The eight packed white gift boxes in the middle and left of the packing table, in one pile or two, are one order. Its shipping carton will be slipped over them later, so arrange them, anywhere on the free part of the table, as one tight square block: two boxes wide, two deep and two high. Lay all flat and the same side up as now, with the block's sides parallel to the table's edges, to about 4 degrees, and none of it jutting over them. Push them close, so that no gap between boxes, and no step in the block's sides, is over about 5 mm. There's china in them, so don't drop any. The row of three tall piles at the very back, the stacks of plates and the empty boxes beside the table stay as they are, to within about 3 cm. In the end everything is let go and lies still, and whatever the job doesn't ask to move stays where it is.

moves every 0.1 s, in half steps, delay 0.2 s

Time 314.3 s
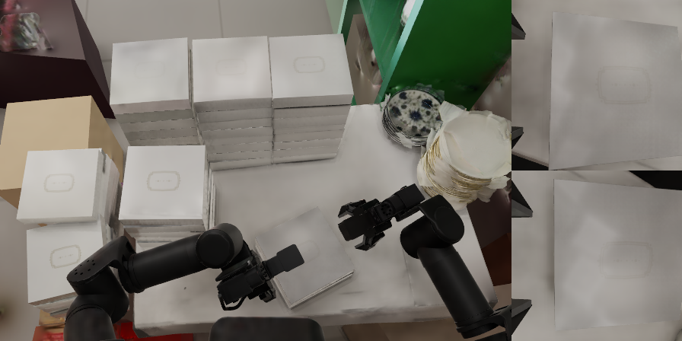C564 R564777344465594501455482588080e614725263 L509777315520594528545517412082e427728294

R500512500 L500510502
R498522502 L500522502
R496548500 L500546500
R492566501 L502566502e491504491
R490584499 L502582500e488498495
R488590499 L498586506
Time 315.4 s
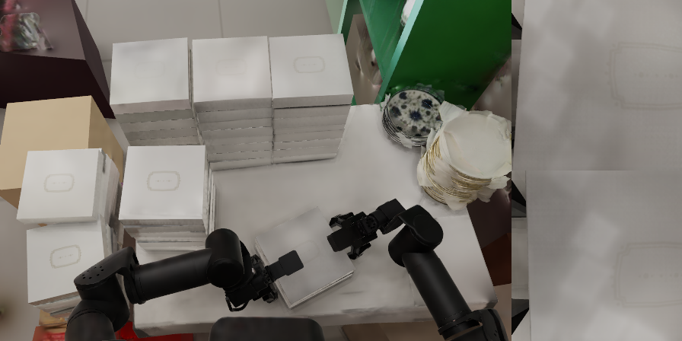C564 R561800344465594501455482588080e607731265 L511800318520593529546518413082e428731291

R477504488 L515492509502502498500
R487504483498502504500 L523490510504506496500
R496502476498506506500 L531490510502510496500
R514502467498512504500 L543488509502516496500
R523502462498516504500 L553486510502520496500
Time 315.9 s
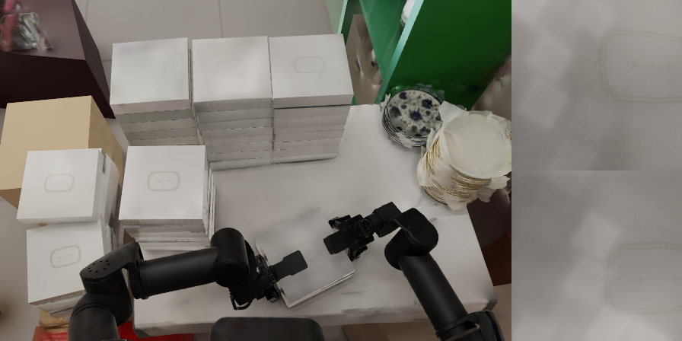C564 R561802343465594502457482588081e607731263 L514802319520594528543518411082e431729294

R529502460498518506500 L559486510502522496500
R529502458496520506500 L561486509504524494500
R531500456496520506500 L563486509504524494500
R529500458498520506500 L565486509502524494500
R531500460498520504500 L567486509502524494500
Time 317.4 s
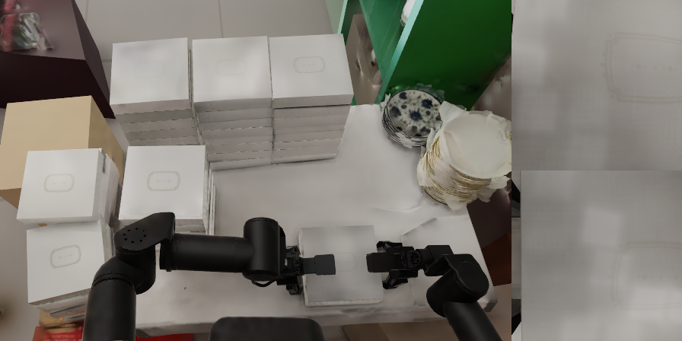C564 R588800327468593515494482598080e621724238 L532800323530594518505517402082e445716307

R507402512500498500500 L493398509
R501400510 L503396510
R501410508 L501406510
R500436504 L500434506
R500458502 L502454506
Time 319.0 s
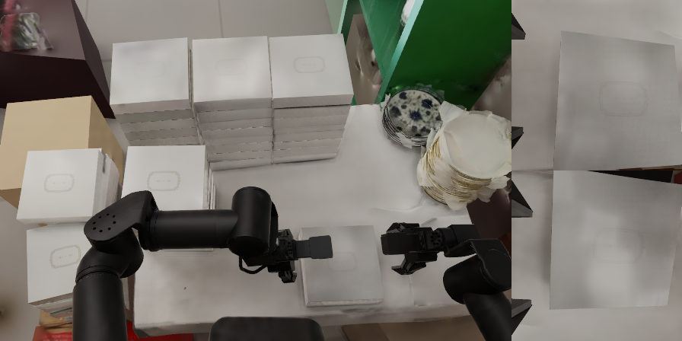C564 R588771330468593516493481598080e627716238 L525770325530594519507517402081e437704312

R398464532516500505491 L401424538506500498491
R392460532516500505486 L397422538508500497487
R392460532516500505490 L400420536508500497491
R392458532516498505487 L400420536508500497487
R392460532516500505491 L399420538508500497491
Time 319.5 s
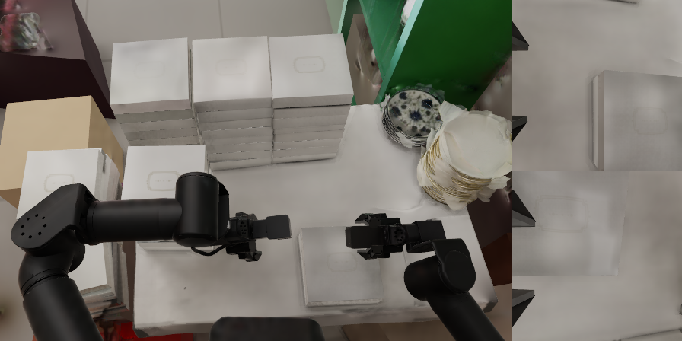C564 R566763337467590528496469595062e620724245 L502753332532592522508520402062e413688307

R390458532516500505486 L396428536506500498487
R386458531516498505490 L394434536506498498491
R384456533518500505486 L388452537508498497486
R380454533518500505490 L385466539508500497490
R374454534518500505485 L380486535504498498485
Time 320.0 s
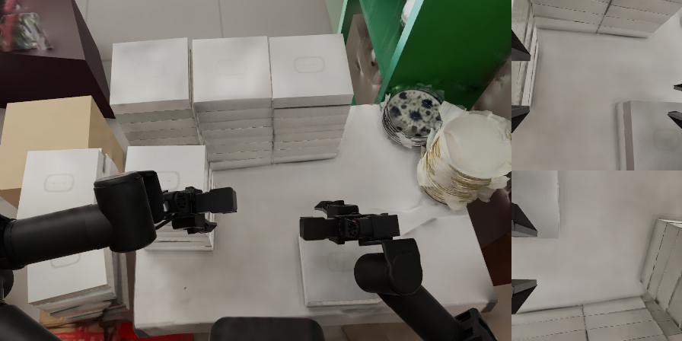C564 R540754345465584541499455590043e606733259 L477735342534590526508525404043e391676289

R374454536518500503489 L378494537504498498490
R372456536518498503484 L376498537504498498485
R374454536518500505489 L375500540504496498489
R376454535518500505485 L375500540504496498485
R376454535518500503490 L377502539504498498490
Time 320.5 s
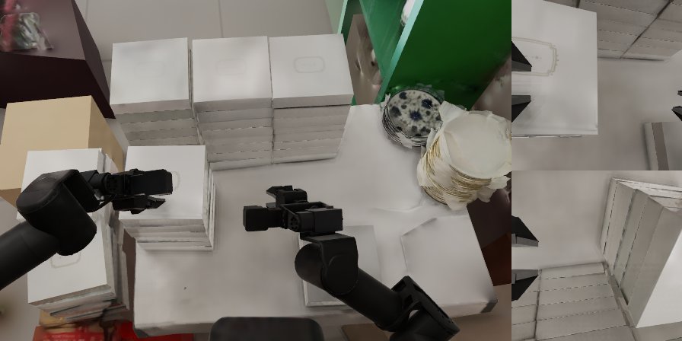C564 R510743355463575555502442581022e584737275 L447731352537588531508530405022e379677267

R390460532516502503491 L388504535504498498491
R402464527514500503500e431468547 L400504530504496498500
R433476519510500501493e463466541 L431506519502498498494
R459478515508500499500 L455506511
R479490508 L480506504
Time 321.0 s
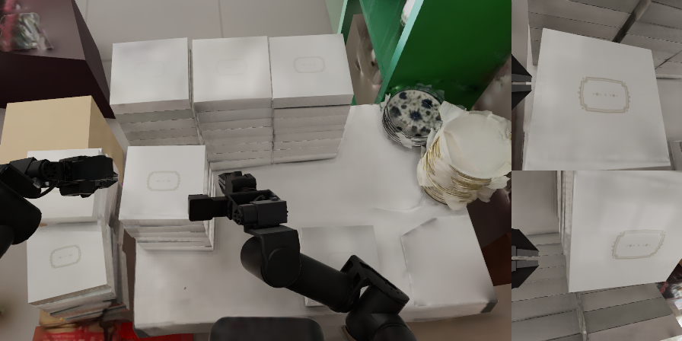C564 R484733362462566565505431573002e563734286 L420731361539585536509535407001e377678259

R490496503 L494504500
L502504498
L502504500
L502504500
hold
hold
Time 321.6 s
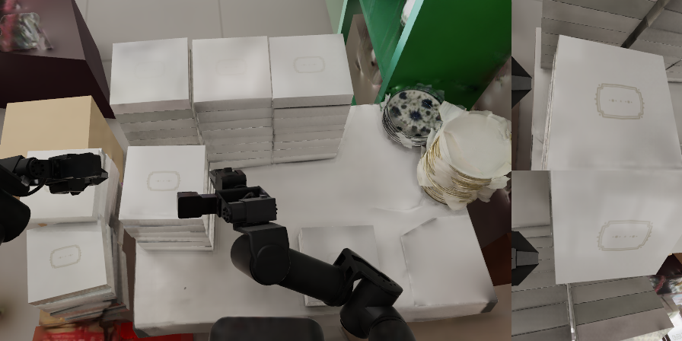C564 R480732364462564566505430571000e560731288 L416731362539585536510535407000e377679259

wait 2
R500512500 L502512500
R500522502 L504522502
R496548504 L511544507
R497564508e511508491 L515560511
R488560505e508502497 L523558506
R484542505 L526544502
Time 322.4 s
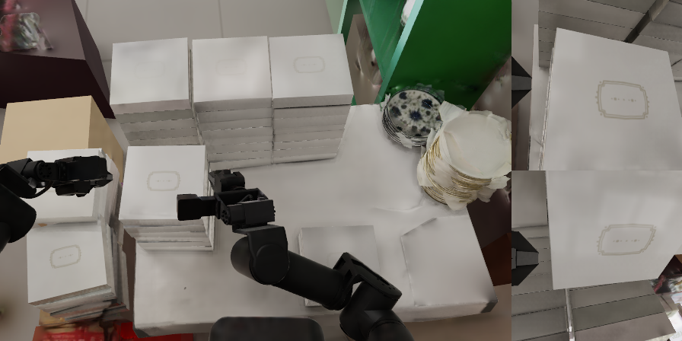C564 R479737365461564567505429570000e560733287 L418737363539585536510535407000e377679260

R474518498500498500500 L530522502500502498500
R471506490500496500500 L532506500500504498500
R477494490e499486516 L524494500
R477488488500494502500e504482522 L526488498500506498500
R489476489500492502500 L536478499502508498500
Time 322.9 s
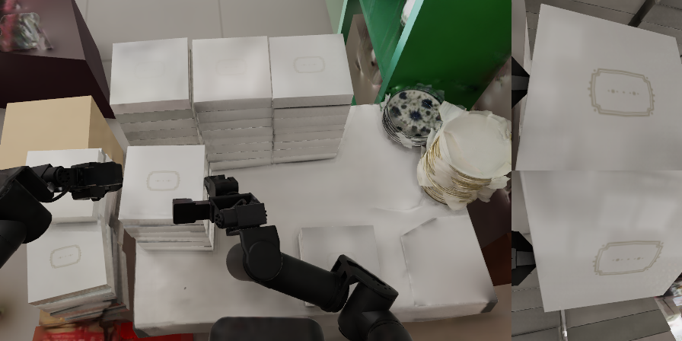C564 R476744366462564567506429571000e560733286 L422745364538585535510534407000e378680264

R499466490502492502500 L546466503502506496500
R534468497502494502500 L581464506504506496500
R562474501502494502500 L609466506504506496500
R593484507500494502500e598492493 L639476506502508496500
R603492506500492502500e607494480 L651482509502506496500
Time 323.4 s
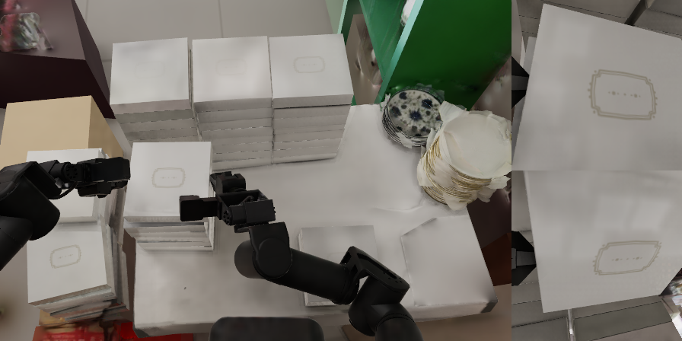C564 R482740366461564567505429570000e567730289 L429742365537586536511534407000e379680267

R613492511502494500500 L661486506502508496500e540514583
R611494510502494502500 L659486504502508498500e549522585
R609504508502494502500 L657500504502508496500
R607514508500494502500 L655508502502508494500
R599534505500494502500 L646526501500506494500
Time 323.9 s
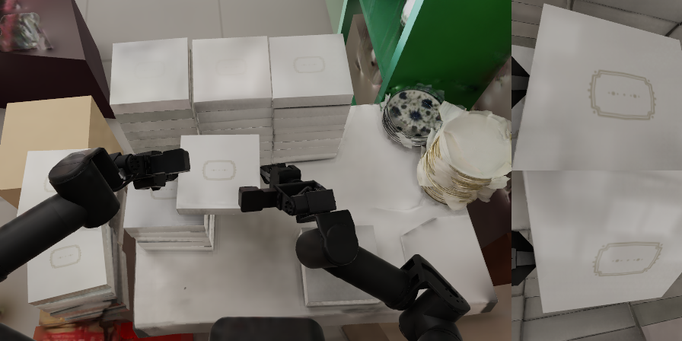C564 R513740371461564566504429570000e592729282 L459740369536586537512535407000e388682284

R595546505500494502500 L643536503500506496500
R592564503498492502500 L641550501500506496500e587556566
R591566505498492502500 L639552502502506494500e590566555
R590570503498494502500e531496454 L638558500500504494500
R589568505e523498462 L637556502500504494500
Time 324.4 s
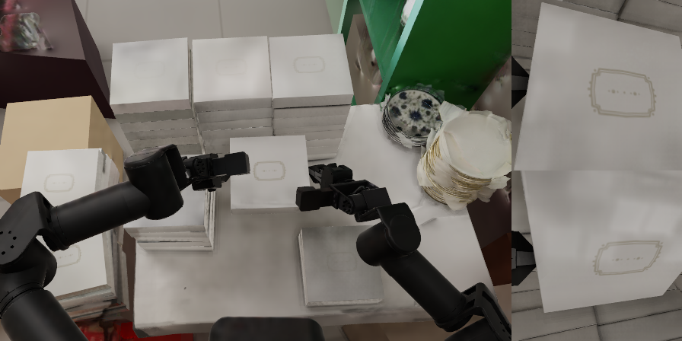C564 R542750376460563566503428570000e610726268 L489751372536585537512535407000e407690302

R587570505498496504500 L635554502500504494500
R585568506498494502500 L633556502500504494500
R581572506498494502500 L626562500500504494500
R575576508500494504500 L622566499502504494500e608554502
R549582506500494504500 L596574497e590554491
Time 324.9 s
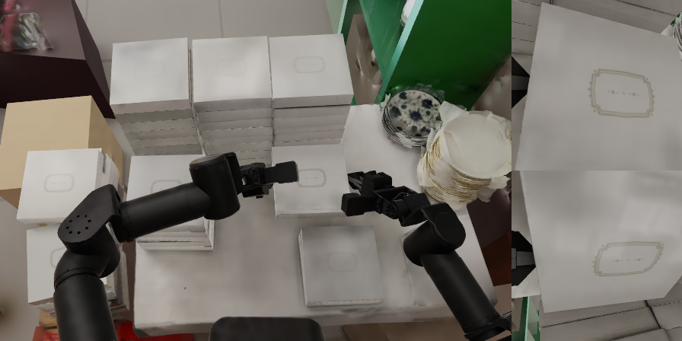C564 R570768379460564566502429570000e616723261 L516768375537585537514534407000e430703311

R528588504 L576580492498502494500
R498582500 L544578497
R484576499 L532570494
R474552498 L522548494
R474532498 L521528492
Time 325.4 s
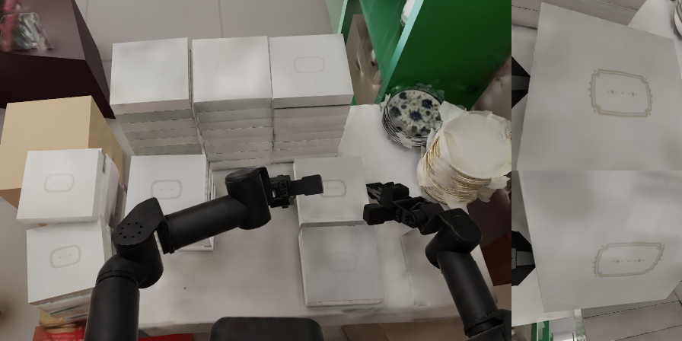C564 R584790381459564565502429570000e613724266 L531789376537585537514534407000e448714309

R476508502 L524504494
R474498500 L522494494
R474494500 L522488496
R474494498 L522488496
R474494498 L522488496
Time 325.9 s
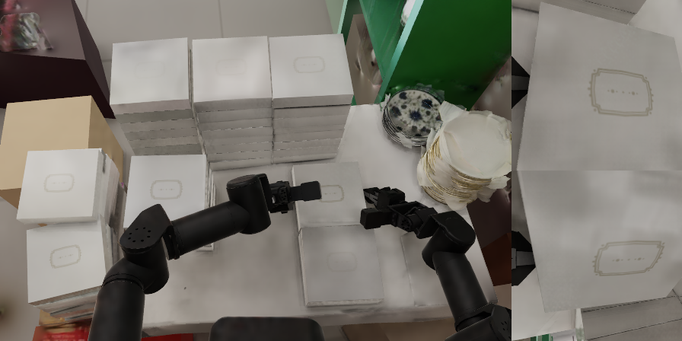C564 R584796381459564565502429571000e610726268 L531796376537585537514534407000e451717307

R474494498 L522488496
R476494498 L524488496
R476494498 L524488496
R476494500 L524488496
R476494500 L524488496
R476494498 L524488496
R474496498 L522488496
R474496498 L522488494
R476496496 L523488492
R475498492 L523490490
R475502486 L523494484502504496500
R475504482500498504500 L523498480502506496500
R474508480 L523500480500506496500
R474508480 L521500482502504496500
R481506487502496502500 L517500487502504496500
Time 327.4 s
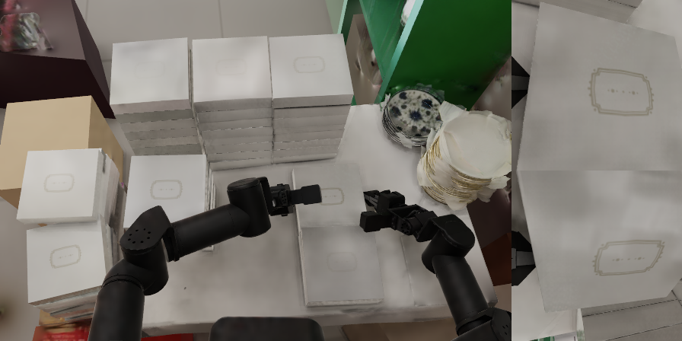C564 R584798379460564565502429571000e610726267 L531798374537586537514534407000e450717307

R485506491 L513502489
R499504492500498500500 L502500494500502496500
R512502493 L490502495500498498500
R508480493 L472488496
R504458496498498498500 L454476499
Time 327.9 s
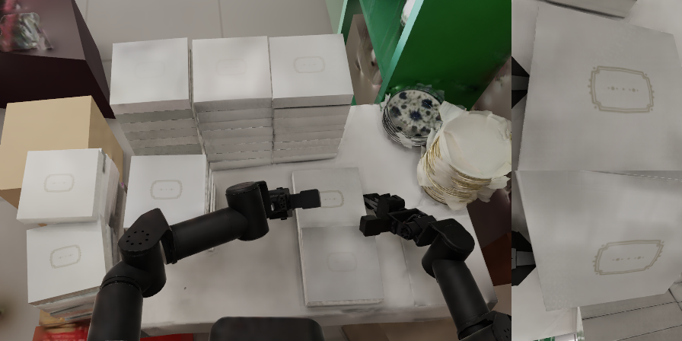C564 R584798377459563566503429570000e611727265 L531799372538585537513534407000e448718306

R471438494 L436444501
R443434492 L428420499
R417442486 L418400502
R413450487 L414392501
R411458485500500500500e485524483 L410388501
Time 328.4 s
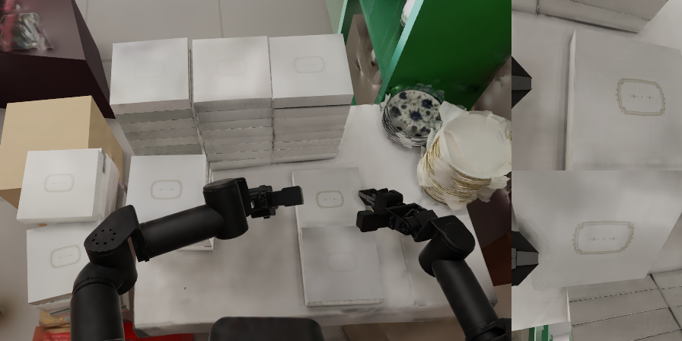C564 R578787376460564565502429571000e615725260 L517788370537585536514533407000e432714306

R409458487e475528488 L412388499e412454479
R407460485 L410388499e418454472
R411458489 L412388499502502500500
R405458487 L408394501
R401456487502500502500 L404400501
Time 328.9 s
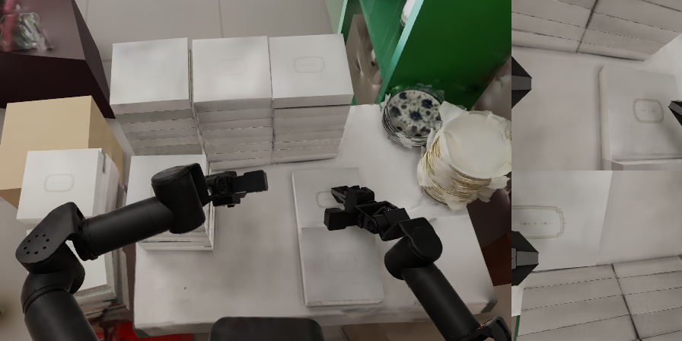C564 R557776373461565565502430571000e611730258 L494763368538586535513533406000e410702301

R393450488 L396424498
R385448485 L387444496e428472429
R377442485500500502500 L377470493e432482419
R373440486 L373486492502500500500
R366438484 L369494490
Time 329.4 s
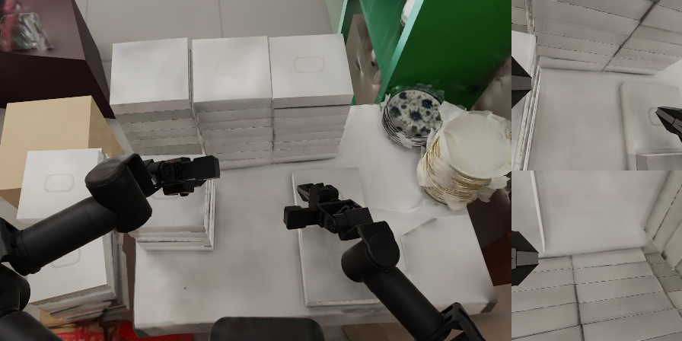C564 R532765370462565566504430571000e600736263 L469744367538585536512534407000e392690288

R368438484e403516547 L365494492
R368438484502500500500e399506550 L365496490500500500500
R368442484 L365498490
R381446485 L375500491
R397452488 L391502492
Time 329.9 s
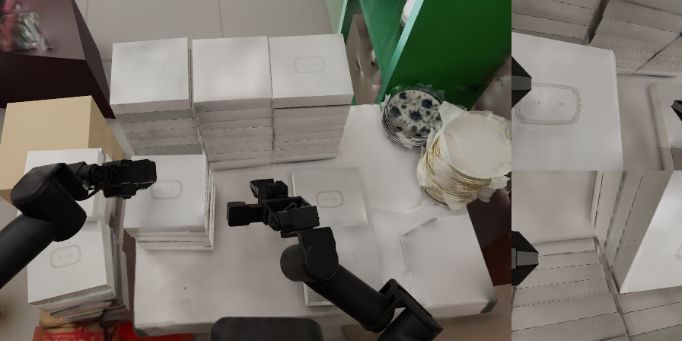C564 R500751367463564567505430571000e578739275 L437742364540585536510535407000e380684269

R431468493 L425504496
R456480495e476476534 L452506498
R484492499e498482524 L480504498
R496494502 L490502499
R504500502
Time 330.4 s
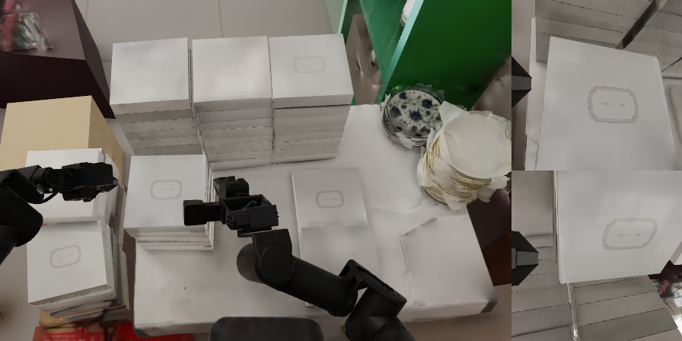C564 R481743364462564566505430571000e563735284 L418742363539585536510535407000e377682260

R504502502
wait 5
R498510500 L500510500
R496522502 L500522500
R490546503 L504544500
R486560505498498500500e503506492 L510560501498498500500
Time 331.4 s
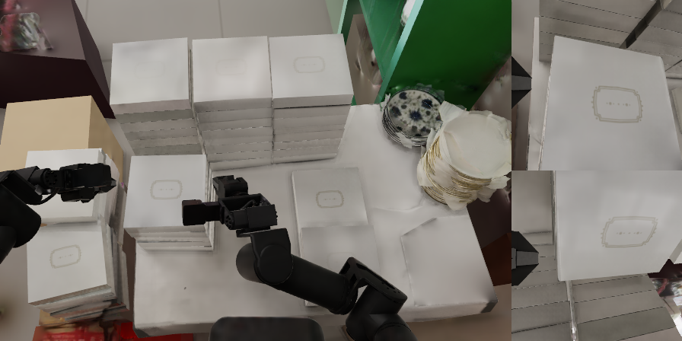C564 R481743365462564567504429570000e563735285 L417744363539585536511535407000e377682260

R480558500498496500500e502502498 L518558499
R478544502 L524546500
R472522496500496500500 L530524500
R467508490 L536510499500504498500
R475494492498496502500 L530498500
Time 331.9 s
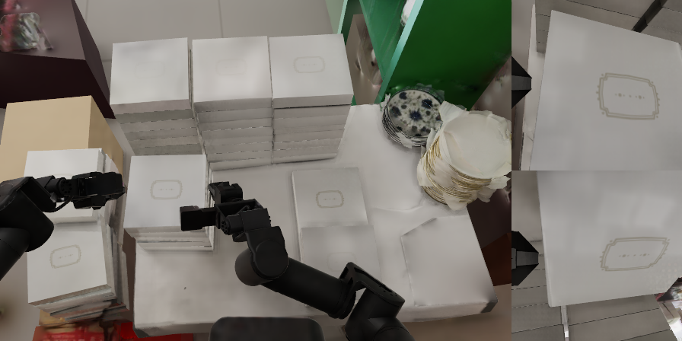C564 R477755366461564566503429570000e563736283 L420755363538585536512534407000e378684263

R477490490e502486520 L526494500502504496500
R487478489500494504500e514482523 L536482501502504496500
R497468490502494502500 L544472503502506496500
R530466498502494502500 L577466506502506496500
R554470502502494502500 L603466510504506496500
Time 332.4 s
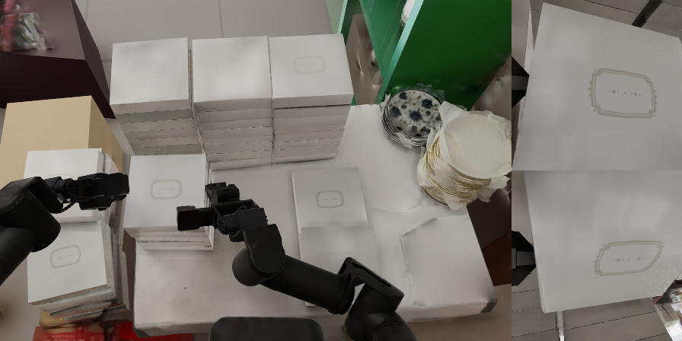C564 R476754366460564565504430571000e564734285 L423755363537586536512534407000e379685265

R587480509 L637474512504508494500
R599488507 L647480513502506494500
R609496508e602490470 L659484510502508496500e542548573
R607494508e598488465 L657482510504508496500e550554576
R607498510500494502500 L657494506502506494500
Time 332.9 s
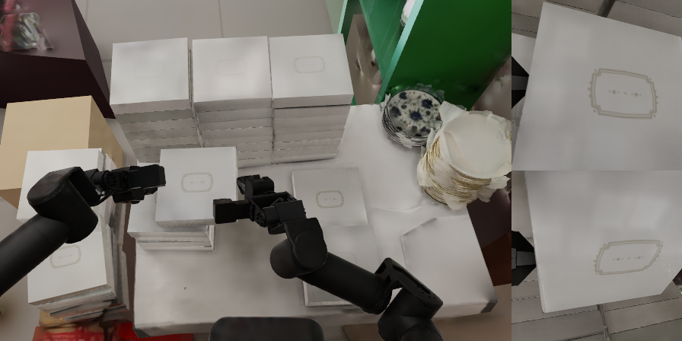C564 R498751369460564566503429571000e582733282 L445752366536586536513534407000e383689274

R603504508500494504500 L653500506502506494500
R603518508 L653510506502508494500
R599530507 L649518507502508496500
R597540507500494502500 L645528507502506496500
R595544507 L645530507502506494500e600556553
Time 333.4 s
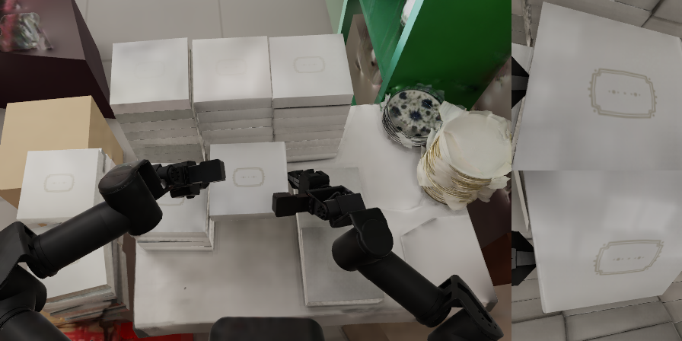C564 R530754374460563566503429570000e604728272 L476755370537585537514534407000e399700292

R595546507e533488463 L643536503500506494500e605556542
R595546509e526490470 L644538499498506494500
R595546509 L643536503500504496500
R593546511 L643536503502504496500
R585550510 L633542502502506496500
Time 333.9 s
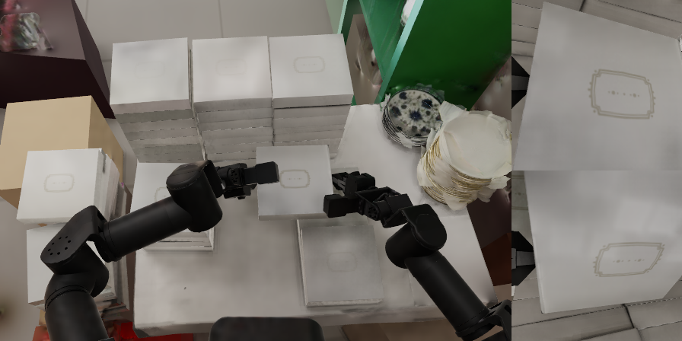C564 R559765378459564566502429570000e615723263 L506765374537585537514534407000e423712304

R575554510 L622546501500506496500
R547556508500496504500 L594550499500504496500
R525558506 L572552495500504496500
R492546501500494504500 L540540495
R482530499 L529524492500504496500
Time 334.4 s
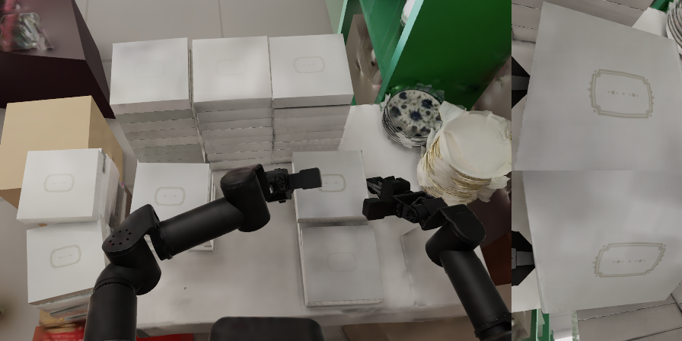C564 R583779380460564566502429570000e618721263 L529779376537585537514535407000e445717307

R474510500500496504500 L522504496502504496500
R474500500 L524494494502504496500
R476496500 L524488494502504494500
R474496500502496504500 L524488494502504496500
R474496500502494504500 L524488494502504496500
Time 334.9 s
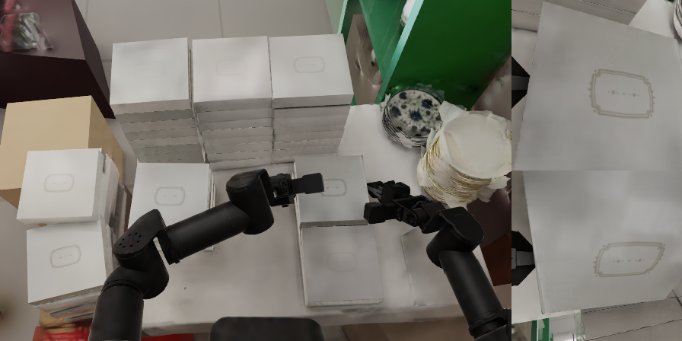C564 R584785380459564565502429571000e615722265 L531785376537585537514534407000e449719305

R474496500500494504500 L524486496502504496500
R474496500 L522486496502504496500
R474494500 L522486496502504496500
R474496498 L522486496502504496500
R474496498e492510497 L522486496502504496500
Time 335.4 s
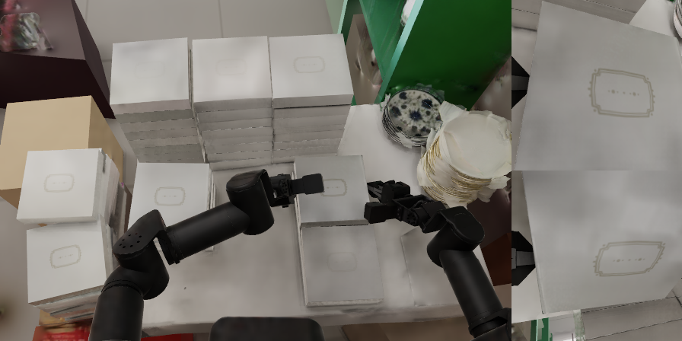C564 R584785381459564565501429571000e615722265 L531785376537585537514534407000e449720305

R474496498 L522486496502504496500
R474496498 L522486496502504496500
R474496498 L522486496502504496500
R474496498 L522486496502504496500
R474498496 L522488494502504496500
R473500492 L521490492502504496500
R475502486 L523494486502504496500
R475504482502498504500 L523496480502506496500
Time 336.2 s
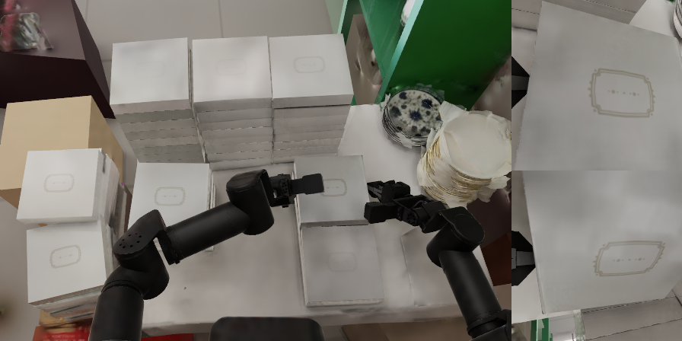C564 R584785381459564565502429571000e615723265 L531785376537585537514534407000e449720305

R475508482 L524500476502506494500
R473510482 L521502480502506496500
R479508488 L519502485500504496500
R485506491500498502500 L515498491
R500504494 L506498494500502498500
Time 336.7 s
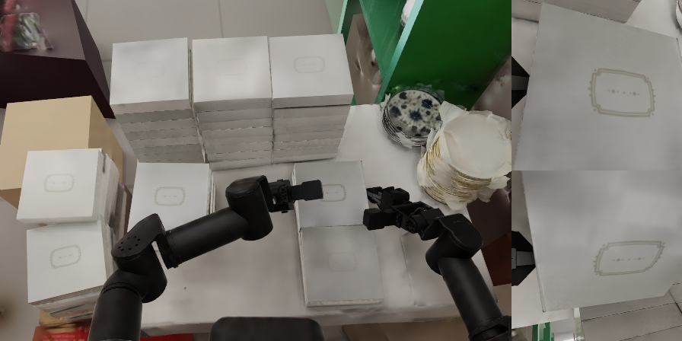C564 R584788377460564566503429570000e616724262 L530788373537585537513534407000e448721304

R510502495498498500500 L493502492
R510482495 L475494494500498500500
R506460498 L458490495
R470442496 L440468497
R439440493 L425450494
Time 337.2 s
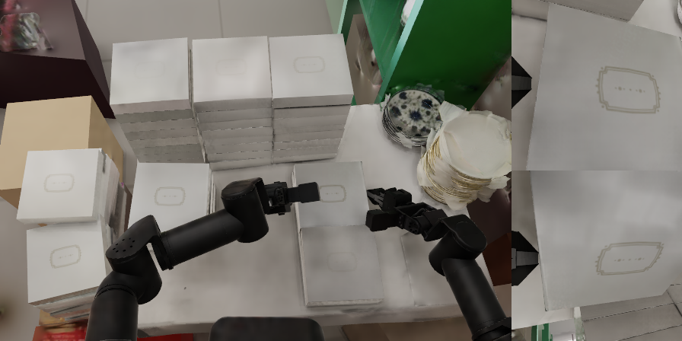C564 R585786376459564565502429571000e617723261 L527788371537585537514534407000e443721303

R405448487 L407432495
R397462486 L399420496
R385470485e468536496 L393418496
R385474485e460542503 L393416494
R385474485 L391418494
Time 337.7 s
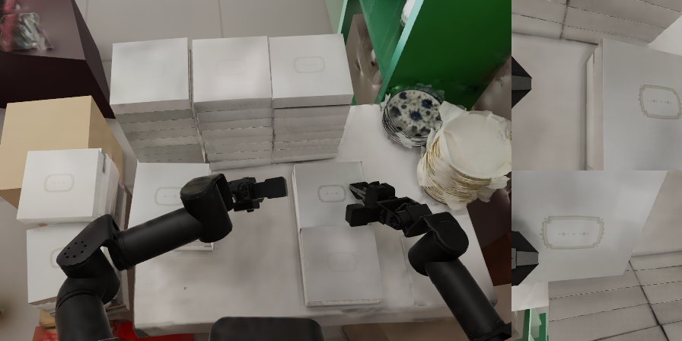C564 R568773375460564565502429571000e617724258 L505775369537586536514533407000e422716300

R387474487 L389420494
R377472485500500500500 L385436495
R373468486 L381450493502502500500
R364466484 L373470492
R364466484 L369484490
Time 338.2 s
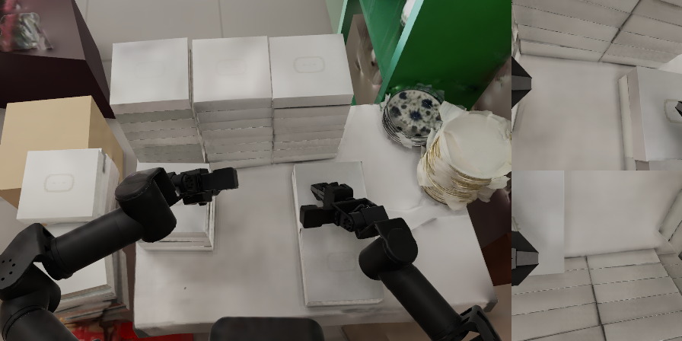C564 R540767371461565566502429571000e605733261 L477758366537585536513534407000e399704290

R360466483e408532535 L365494488e440468416
R360466483e401526538 L363496488e450468420
R362468482 L363498488
R364468484 L363498488500500500500
R375470485 L375498489
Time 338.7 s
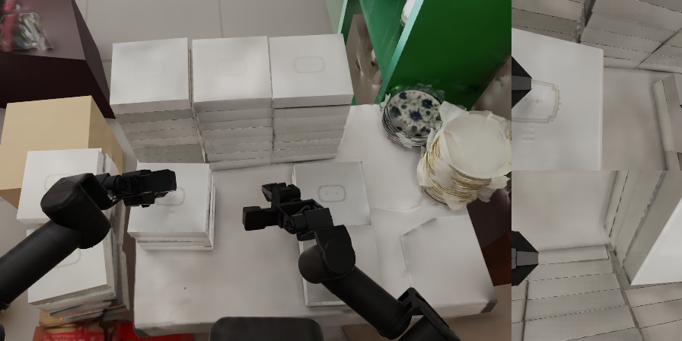C564 R508760368461564566503429571000e585740270 L445754364538585536512534407000e383694271

R387472487500500502500 L385498491
R421482492 L421500494
R447488492e470482530 L446502496
R480496498e494484525 L480502498
R492494501 L492502499
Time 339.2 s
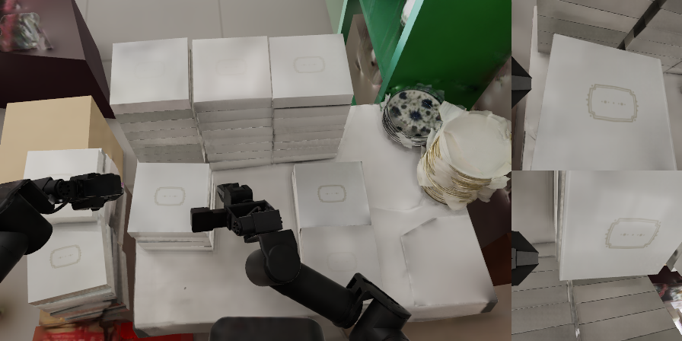C564 R482754365460564566504430571000e566739278 L418753362538585537512535407000e378685261

hold
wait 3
R500504500500502500500 L502504506500502500500
R500508500500506500500 L501508512500506500500
R496524498500506500500 L503524516500506500500
R492538497500506500500e494502498 L501536518500506500500
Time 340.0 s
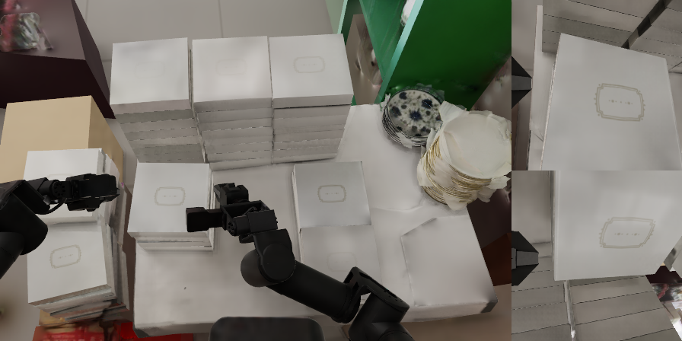C564 R481754365461564566504429571000e565738280 L417754362538585536511534407000e378686261

R490554495e494502496 L511550509
R486554497 L512558503
R478544496 L524546500
R469530492 L530532500500502498500
R467510490498496502500 L532514500
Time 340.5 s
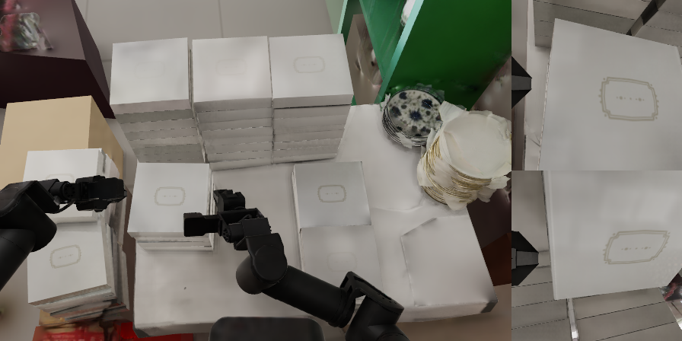C564 R479764365464564568507429570000e563739279 L419764364539585534508534406000e380691265

R471500490e493490517 L530506498500504498500
R477488492e500486522 L522494498
R477480490502494502500 L524486498500504496500
R481464485502492504500 L527470492502504494500
R484454479502492504500 L531456490502504494500
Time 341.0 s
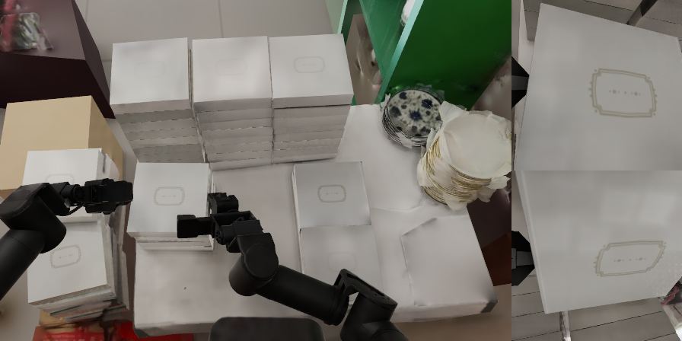C564 R476767364465564568507430571000e561738281 L422767364539586534507534406000e380693266

R499450460502492502500 L546452466504502496500
R511458439502490502500e547492508 L558456443
R528472416500488504500e568500493 L574472412500502496500
R537480403502486504500 L582484395500498496500
R542492395500488502500 L587492381500498496500
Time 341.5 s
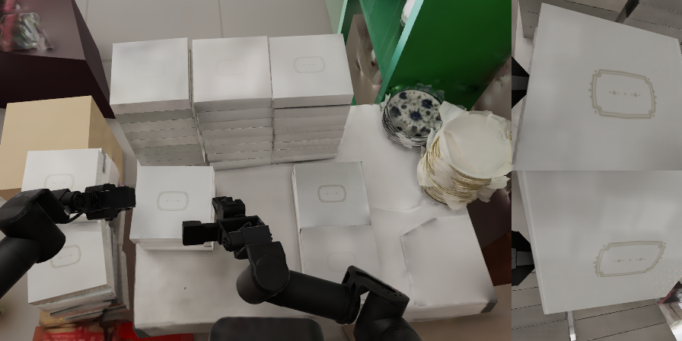C564 R481759357463564567506429571000e569737281 L427760356539585536510535407000e378686260

R542498391498488502500 L587494379498500496500
R542496391498486502500 L587496379498500496500
R544496390498486502500 L589494381500500494500
R542504395498486504500e572508418 L584500385500500494500e501464490
R538514399498488504500e569506405 L580508392498500494500e502478502
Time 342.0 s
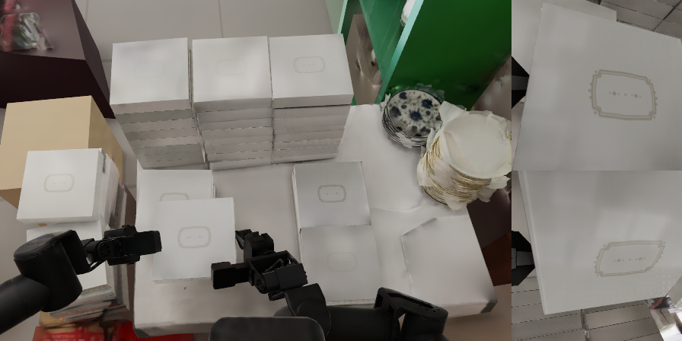C564 R496758334459564565501429570000e589738271 L443759329536585539517535408000e375674250

R524538420496490502500 L566532415
R512554441498492502500 L553550438500502494500
R497572464498494504500 L539570465500502494500
R488584479496494504500 L535580479498504494500
R483586485496494504500 L525584492498502494500
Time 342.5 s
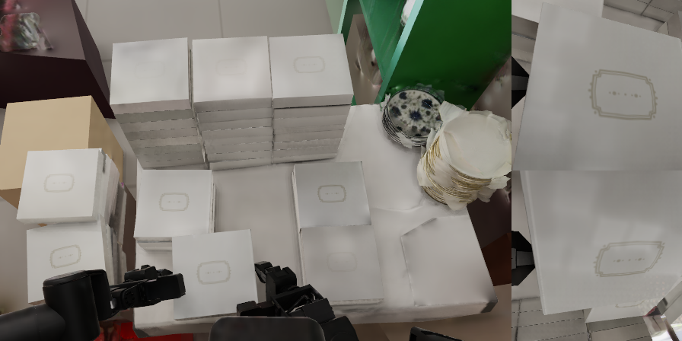C564 R506767318456563564498429570000e603737254 L453768311534585540519536409000e376675250

R481584485 L526584494499502492500
R481578485 L528576496499502492500
R477570488e480518473 L526570496499502492500
R477546490e480516479 L524546498501502492500
R475526488500496504500 L524528496502502494500
